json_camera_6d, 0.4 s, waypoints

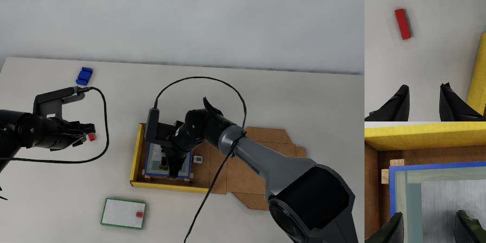R -44 95 796, -40 42 82, 11 -86 50, 39. L -249 37 725, 13 12 98, 97 -22 -10, 24. Camera 821, 0 -46 -89
{"right": {"position": [-0.044, 0.095, 0.796], "rotation": [-0.912, -0.285, -0.295, 0.108, -0.861, 0.498], "gripper": 0.039}, "left": {"position": [-0.249, 0.037, 0.725], "rotation": [-0.201, -0.969, 0.147, 0.971, -0.217, -0.104], "gripper": 0.024}}

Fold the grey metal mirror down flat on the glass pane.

{"right": {"position": [-0.043, 0.103, 0.797], "rotation": [-0.917, -0.273, -0.290, 0.098, -0.860, 0.500], "gripper": 0.040}, "left": {"position": [-0.249, 0.037, 0.725], "rotation": [-0.195, -0.970, 0.148, 0.972, -0.211, -0.103], "gripper": 0.024}}
